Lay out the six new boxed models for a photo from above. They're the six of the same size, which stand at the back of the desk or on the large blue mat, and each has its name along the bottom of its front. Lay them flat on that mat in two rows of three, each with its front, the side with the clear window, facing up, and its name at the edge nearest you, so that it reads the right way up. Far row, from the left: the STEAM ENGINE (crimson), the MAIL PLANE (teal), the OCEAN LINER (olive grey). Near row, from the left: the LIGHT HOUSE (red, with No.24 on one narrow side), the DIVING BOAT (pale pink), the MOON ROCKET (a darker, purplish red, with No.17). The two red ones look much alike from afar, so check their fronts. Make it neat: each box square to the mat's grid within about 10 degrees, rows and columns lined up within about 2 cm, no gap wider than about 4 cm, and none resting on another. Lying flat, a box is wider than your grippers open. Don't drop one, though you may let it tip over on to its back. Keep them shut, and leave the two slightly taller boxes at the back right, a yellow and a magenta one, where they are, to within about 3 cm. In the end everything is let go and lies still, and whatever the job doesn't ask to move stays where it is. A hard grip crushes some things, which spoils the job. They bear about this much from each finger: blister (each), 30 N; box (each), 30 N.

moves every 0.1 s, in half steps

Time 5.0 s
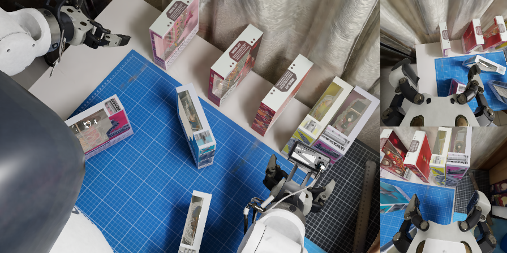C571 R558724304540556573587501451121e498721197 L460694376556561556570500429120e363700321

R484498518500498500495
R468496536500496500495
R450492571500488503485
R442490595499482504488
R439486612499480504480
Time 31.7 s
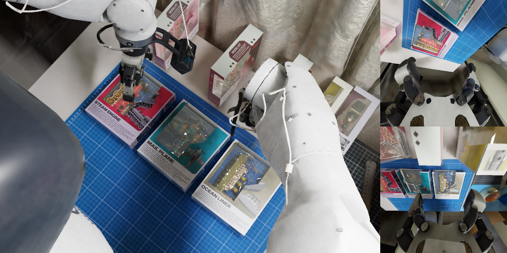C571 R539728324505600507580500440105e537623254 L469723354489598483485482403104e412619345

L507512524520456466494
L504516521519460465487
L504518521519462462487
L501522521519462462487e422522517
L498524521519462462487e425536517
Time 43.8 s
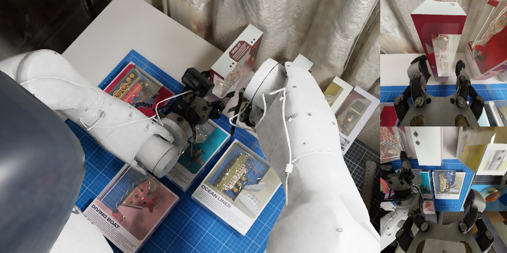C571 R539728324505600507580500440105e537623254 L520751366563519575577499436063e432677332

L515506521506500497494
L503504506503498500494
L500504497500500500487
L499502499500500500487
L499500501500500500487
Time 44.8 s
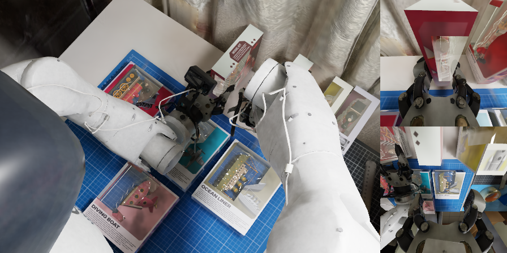C571 R539728324505600507580500440105e537623254 L522752368563517576577500436041e433679330

L500500500500500500504
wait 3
L496486496
L490470490499502501500
L483452480491504503500
L476440470487506504500
L464432451482512504500
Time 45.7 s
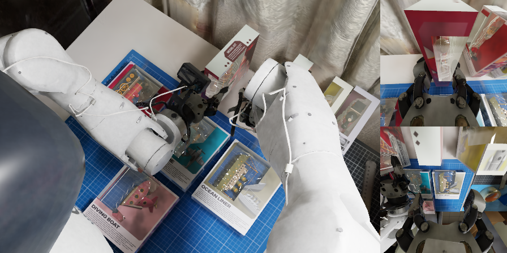C571 R539728324505600507580500440105e537623254 L516743362565525572574498433041e427668340

L451428439476514507500
L440432430470516507500
L437434421466520505500
L433446417463520505500
L432452416462520504500
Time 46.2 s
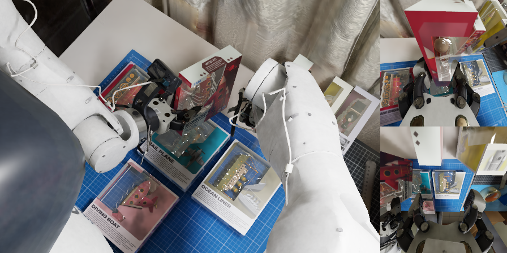C571 R539728324505600507580500440105e537623254 L499730343572549549564480426041e410647351

L433464411458520502500
L435470413456520504500
L442484409453520506500
L450490409452520505500e415482502
L462496406452520505500e428502500
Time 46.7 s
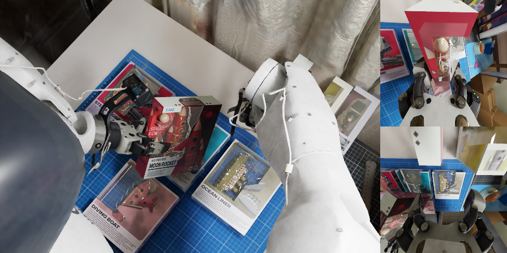C571 R539728324505600507580500440105e537623254 L484726318575566509551451430041e391636354

L472498405450518506500
L492500397450520506500
L504500398452520508500
L520508397455522508500
L531512397457522508500e549554505
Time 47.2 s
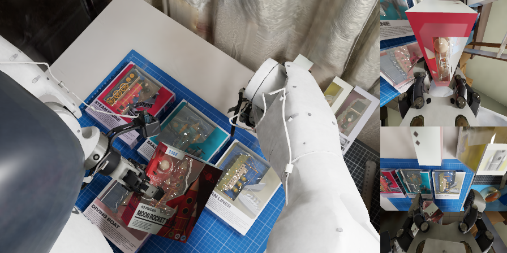C571 R539728324505600507580500440105e537623254 L483728290566566465545427448041e391640354

L538524404463520508500e561568499
L542532409467516507500
L539542420476512507500
L536546431480512505500
L530548445484510507500
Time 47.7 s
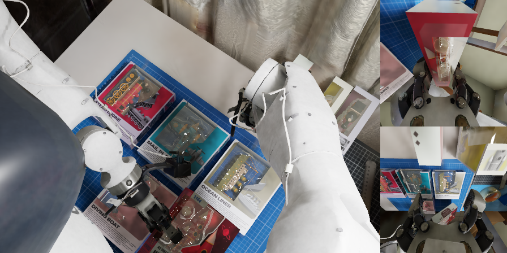C571 R539728324505600507580500440105e537623254 L492736271557559442543419460041e407655352

L526548455489506505500e538560479
L519544468491504503500e523556481
L513542476493502501500
L512534486
L504530490
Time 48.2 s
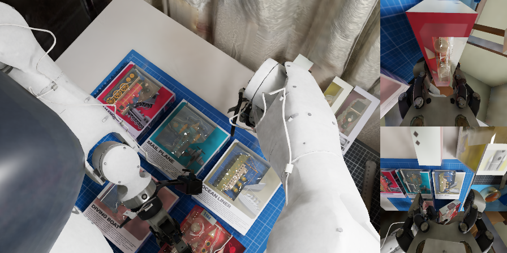C571 R539728324505600507580500440105e537623254 L496748264553556437544418464041e414666347

L500516494
L500504497
hold
L503498497
L501498496
L501498496
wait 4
L500500500499502501540
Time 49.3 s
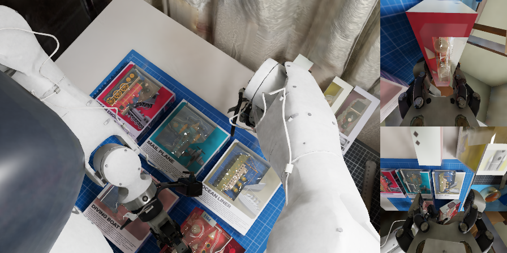C571 R539728324505600507580500440105e537623254 L496750263553556436544418464041e415668347

L500500500499502501540
L503500503501500501540
L501500501500500500534
L500500500500500500521
L499500501500500500509
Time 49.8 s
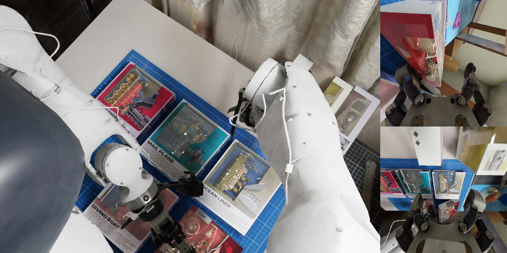C571 R539728324505600507580500440105e537623254 L496749263552556436544418464104e415667347

hold
hold
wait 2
L487490510
L474478519
L464462532501500501500
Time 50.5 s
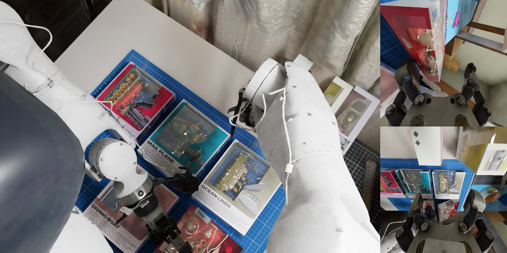C571 R539728324505600507580500440105e537623254 L493746266552556436545418465105e411664349

L458452540503500503500
L462462573514496509500
L466476603525494517500e439440520
L471484620529494522500e445442515
L477486626529494522500
